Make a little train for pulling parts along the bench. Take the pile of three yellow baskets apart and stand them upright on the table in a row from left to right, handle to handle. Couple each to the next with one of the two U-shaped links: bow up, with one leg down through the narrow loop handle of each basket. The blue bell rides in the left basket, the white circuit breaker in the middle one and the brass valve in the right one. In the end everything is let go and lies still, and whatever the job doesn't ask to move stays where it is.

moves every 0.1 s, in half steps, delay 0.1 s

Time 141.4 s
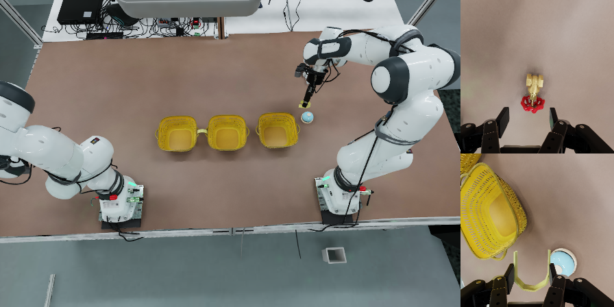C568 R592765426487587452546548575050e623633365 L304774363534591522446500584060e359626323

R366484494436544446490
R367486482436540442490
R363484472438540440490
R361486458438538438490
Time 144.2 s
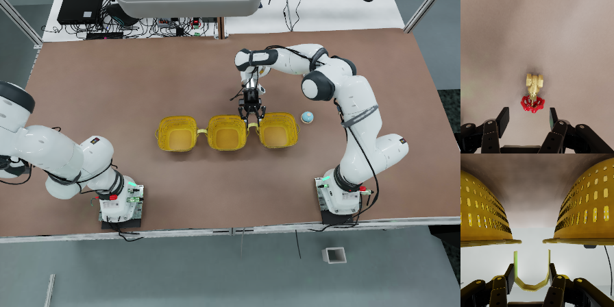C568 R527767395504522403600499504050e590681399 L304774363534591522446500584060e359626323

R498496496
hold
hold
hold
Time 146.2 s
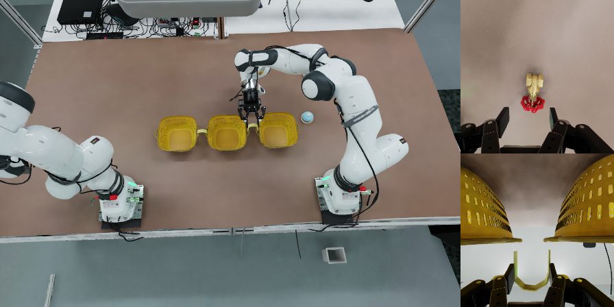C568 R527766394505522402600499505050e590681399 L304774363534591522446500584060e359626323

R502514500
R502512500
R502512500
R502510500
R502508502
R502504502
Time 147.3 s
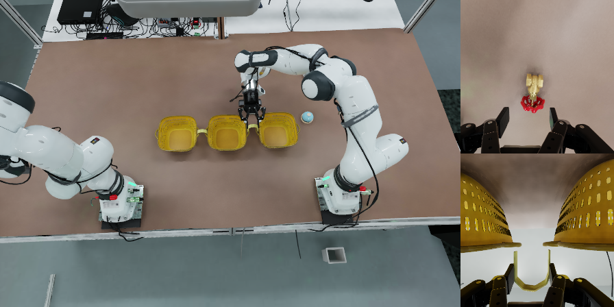C568 R527768394504523403600499504050e590681399 L304774363534591522446500584060e359626323

R500506500
R498512500
R498518500
R498520500
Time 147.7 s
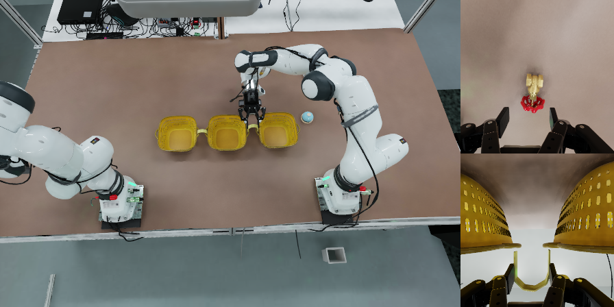C568 R528768394504523403600500504050e590681399 L304774363534591522446500584060e359626323

R498522500
R498522500
R496522502
R496516502
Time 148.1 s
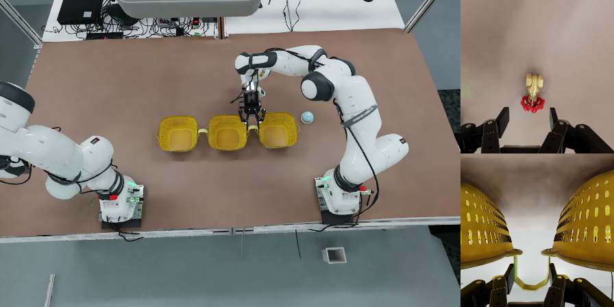C568 R528771394504522403600500504050e590683399 L304774363534591522446500584060e359626323

R496510504
R496506504
R496504506
R496502506
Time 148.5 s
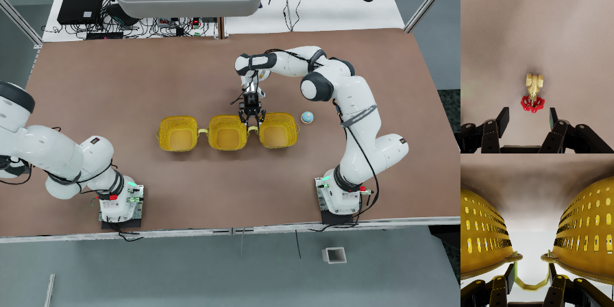C568 R528772394504522403600500504050e590683399 L304774363534591522446500584060e359626323

R496502506
R496502506
R496502504
hold
hold
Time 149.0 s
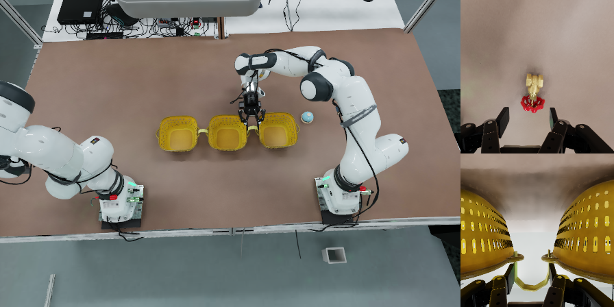C568 R527773395504523403600500504050e589684399 L304774363534591522446500584060e359626323

hold
R500496496
R502496498
R502496498
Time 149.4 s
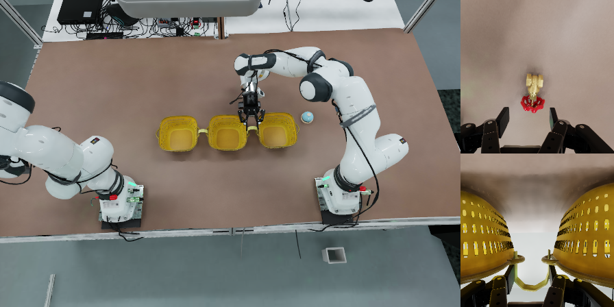C568 R527773394504523403600500504050e589685399 L304774363534591522446500584060e359626323

hold
hold
hold
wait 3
R500498500500502500514
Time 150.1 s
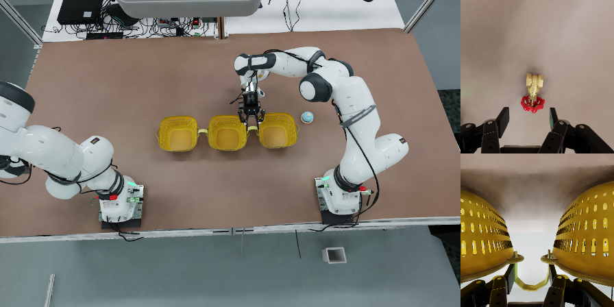C568 R527773394505522403600500505050e589685399 L304774363534591522446500584060e359626323

R500498500500502500510
R500498500500502500510
R500498500500502500506
hold
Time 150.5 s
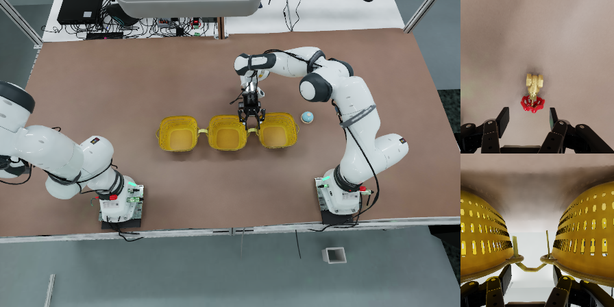C568 R527773395505523403600500505060e589685399 L304774363534591522446500584060e359626323

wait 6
R498488506
R498478512
R499452532
R500430550
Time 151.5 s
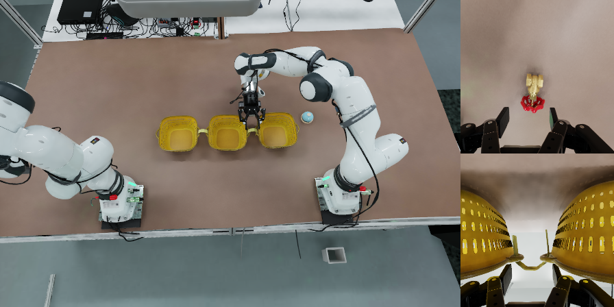C568 R528772395504523403600500504060e589684399 L304774363534591522446500584060e359626323

R520424581504500502500
R539432605508500502500
R560450630520500505500
R578468644528498505500
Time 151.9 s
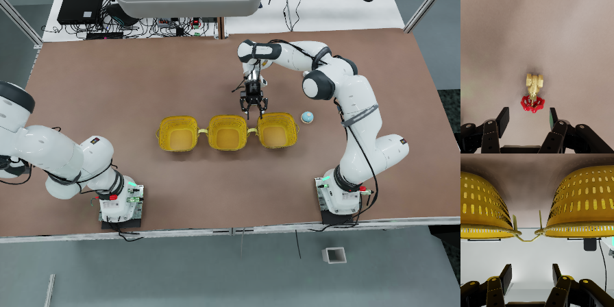C568 R532761409503527404600501503060e593683401 L304774363534591522446500584060e359626323

R587482651538496507506
R591488649544492509506
R596492645548490509509
R598496643552488510500
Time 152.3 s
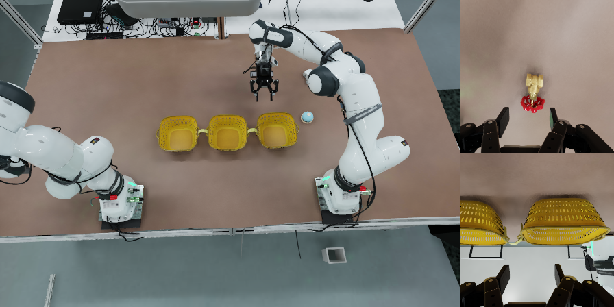C568 R544758429501543410600502503066e598681403 L304774363534591522446500584060e359626323

R600502641556488510506
R604506637560488510500
R614510630560488510506
R622512618560486510500
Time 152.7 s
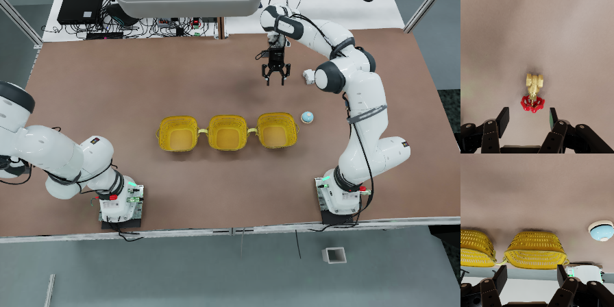C568 R559758451501568427600505507072e604675402 L304774363534591522446500584060e359626323

R633514602560486508507
R639516592562484506500
R646520579560484504507
R650522567560484504500
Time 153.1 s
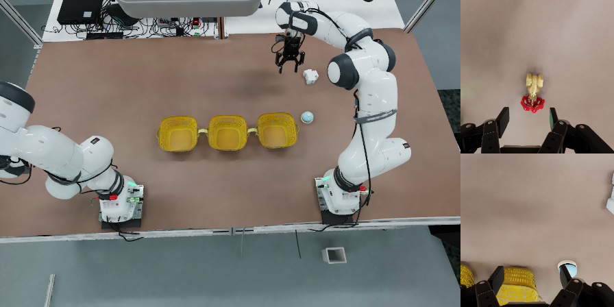C568 R578760472500588453599506512079e611661397 L304774363534591522446500584060e359626323

R650528557558484504506
R652534553556484502500
R641540542548484501505
R627542540540484499500
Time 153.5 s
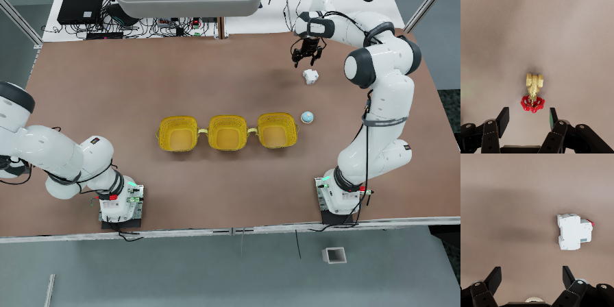C568 R601765486499599483598504517085e618650389 L304774363534591522446500584060e359626323

R597542533528486499500
R573540534518488497500
R539532525510490496500
R517528523506490496500
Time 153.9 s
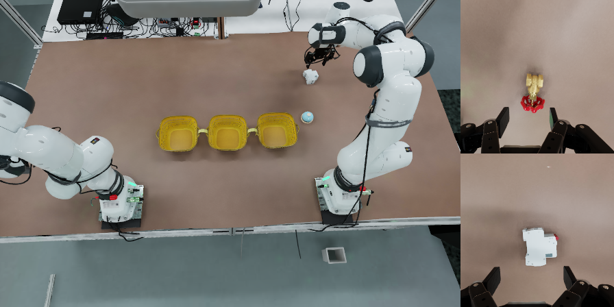C568 R618771490499600498598502520087e623647387 L304774363534591522446500584060e359626323

R503524518504490496500
R502520514502490498500
R500516512502490498500
R500512512502492498500
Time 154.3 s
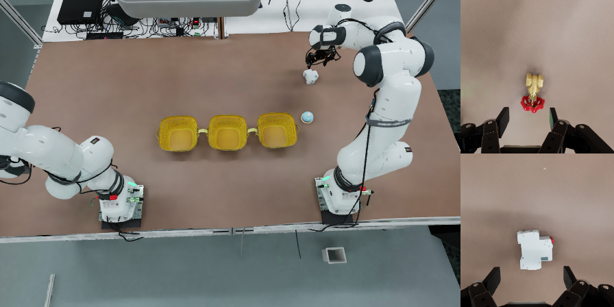C568 R619773491499600499598501521087e624647387 L304774363534591522446500584060e359626323

R500512512502492498500
R500512512502492498500
R500510510500492498500
R500508508
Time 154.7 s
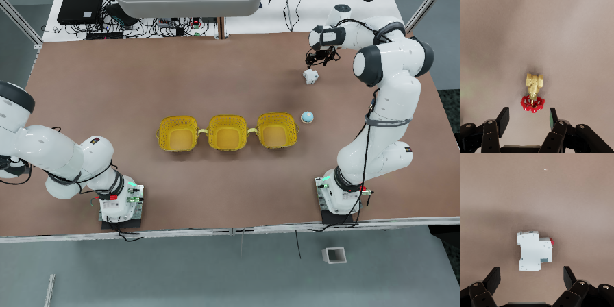C568 R619773492499600500597501523087e624648388 L304774363534591522446500584060e359626323

R498504508
R498500510
R500498510
R500498506
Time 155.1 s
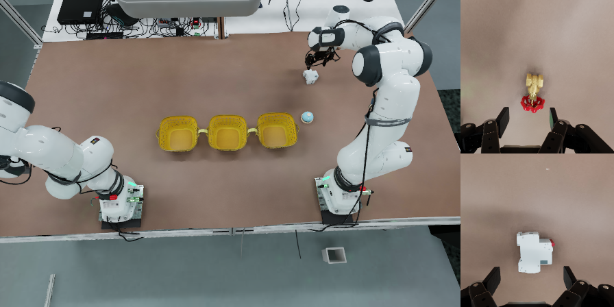C568 R619774492500600500597500525087e624648389 L304774363534591522446500584060e359626323

hold
hold
hold
R500498496
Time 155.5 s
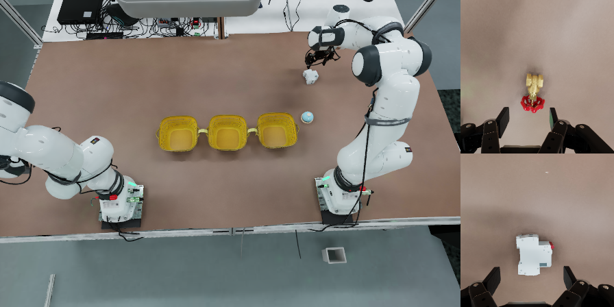C568 R619774493500600500597500525087e624649389 L304774363534591522446500584060e359626323

R500498496
R500498496
R500498496
hold
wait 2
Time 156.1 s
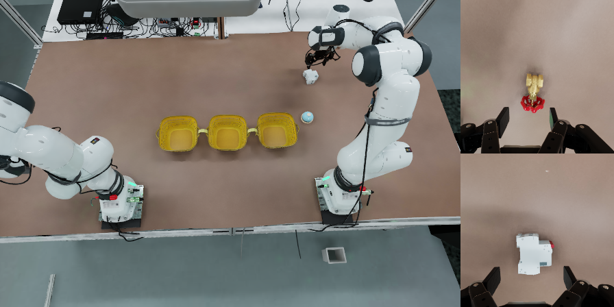C568 R619774493500600499597500525087e624649389 L304774363534591522446500584060e359626323

R500508500
R500518500
R502546502502502500500
R502572506
R502588510
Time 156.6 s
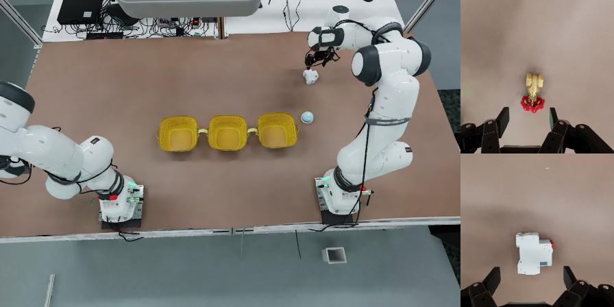C568 R619777492500600499597500525087e624650390 L304774363534591522446500584060e359626323

R500596510
R500584512
R498568514
R498544514
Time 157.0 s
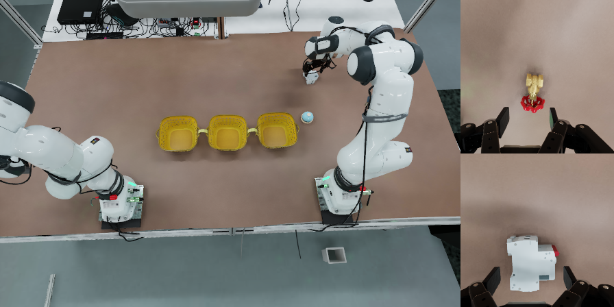C568 R620790492500600498597500525087e623655395 L304774363534591522446500584060e359626323

R498528514
R498514514
R498506512
R498502512
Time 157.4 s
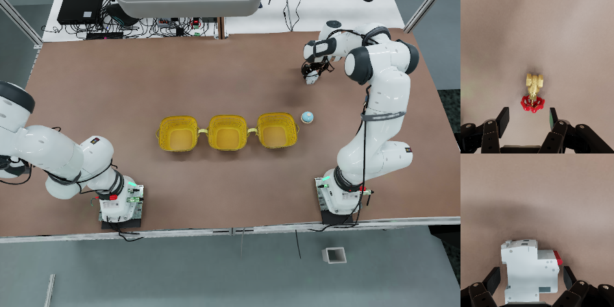C568 R619794492500600498597500525087e623658397 L304774363534591522446500584060e359626323

R498502510
R498504508
R498504508
R498504506
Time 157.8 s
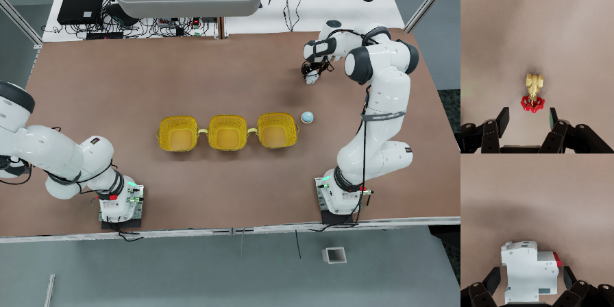C568 R619794493500600499597500525087e623658397 L304774363534591522446500584060e359626323

R498504502
hold
hold
hold
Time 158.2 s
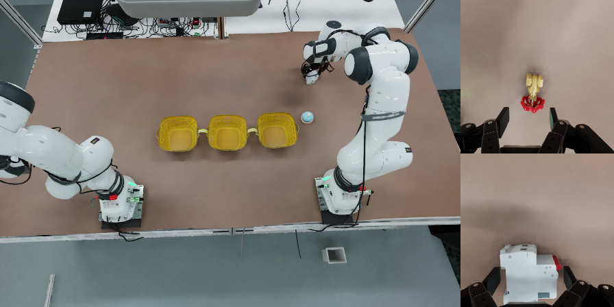C568 R619795494500600500597500525087e623659398 L304774363534591522446500584060e359626323

hold
R498498496
R498498496
R498498496
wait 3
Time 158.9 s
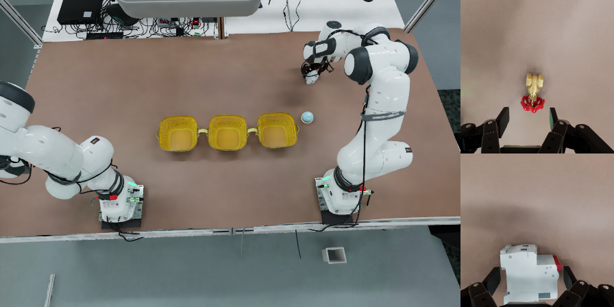C568 R619795494500600500597500524087e623659398 L304774363534591522446500584060e359626323

hold
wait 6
R500498498498502500460
R500498498498502500460
R500498498498500500460
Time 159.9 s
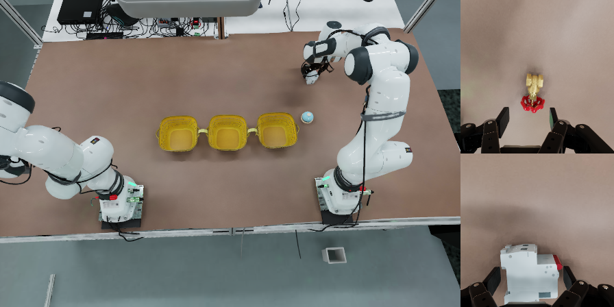C568 R619795494500600500597500523079e623659397 L304774363534591522446500584060e359626323

R500500498498500500460
R500500498498500498460
R500500498498500498460
R500500498498500498460
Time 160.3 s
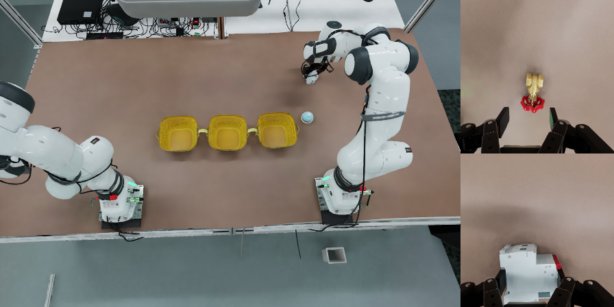C568 R619795494500600500597500523067e623659397 L304774363534591522446500584060e359626323

hold
hold
hold
hold
hold
